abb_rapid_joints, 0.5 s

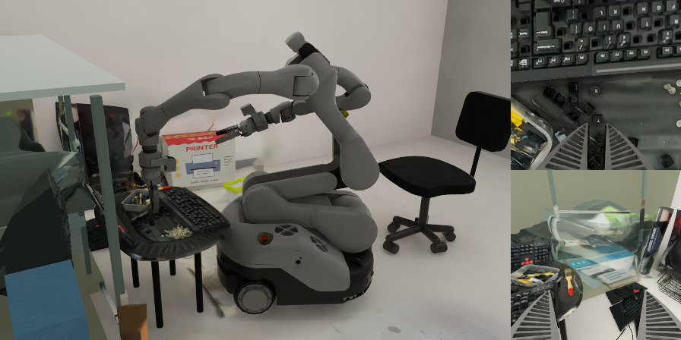R joints -128 4 9 -163 4 -16 7, 336 -263 213, 93 0 -36, 1 -100 2, 119. L joints -44 18 131 -53 -8 -34 -55, 574 140 43, 0 0 -100, -41 91 0, 20. Base. Camera 249 1891 837, -4 -94 -34, -100 4 0
T_ROB_R: MoveAbsJ [-128.3,3.6,8.9,-163.2,4.5,-15.8,6.6], vmax, fine, tool0;
T_ROB_R: g_MoveTo 118.6;
T_ROB_L: MoveAbsJ [-43.8,17.6,131.1,-53.2,-8.3,-33.7,-54.9], vmax, fine, tool0;
T_ROB_L: g_MoveTo 20.0;
Set_base [0.0,0.0,0.0];

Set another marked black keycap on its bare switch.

T_ROB_L: MoveAbsJ [-42.0,16.7,131.0,-51.6,-8.3,-33.5,-54.1], vmax, fine, tool0;
T_ROB_L: g_MoveTo 21.7;
Set_base [-0.1,0.1,0.0];
